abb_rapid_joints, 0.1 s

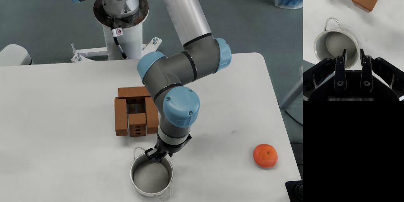R joints 139 -123 -82 -65 86 -183, 563 424 100, 7 -5 -100, -80 60 -8, 34. Camera 842 485 973, -43 -17 -88, -40 92 2
MoveAbsJ [139.4,-122.7,-82.2,-64.7,85.9,-183.2], vmax, fine, tool0;
g_MoveTo 33.8;

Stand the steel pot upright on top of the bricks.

MoveAbsJ [140.3,-124.9,-80.2,-64.6,85.4,-184.5], vmax, fine, tool0;
g_MoveTo 33.7;
